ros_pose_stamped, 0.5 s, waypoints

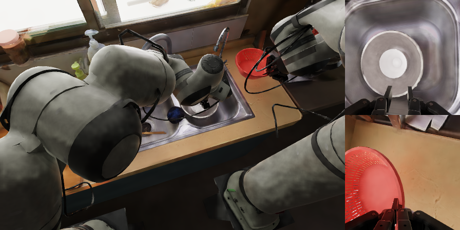R 419 -578 307, 40 2 -92, -87 -30 -39, 3. L 420 -268 228, 22 -14 -97, -97 5 -22, 28. Camera 2 3 978, 45 -14 -88, -29 -96 0
right_pose: {position: {x: 0.4193, y: -0.5781, z: 0.3069}, orientation: {x: -0.790, y: 0.578, z: -0.158, w: 0.130}}
right_gripper: {position: 0.0034}
left_pose: {position: {x: 0.4198, y: -0.2683, z: 0.2283}, orientation: {x: -0.679, y: 0.722, z: -0.126, w: 0.031}}
left_gripper: {position: 0.0285}

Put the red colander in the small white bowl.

right_pose: {position: {x: 0.4137, y: -0.5180, z: 0.3020}, orientation: {x: -0.865, y: 0.460, z: -0.138, w: 0.142}}
right_gripper: {position: 0.0001}
left_pose: {position: {x: 0.3852, y: -0.2054, z: 0.2889}, orientation: {x: -0.698, y: 0.704, z: -0.127, w: 0.028}}
left_gripper: {position: 0.0277}
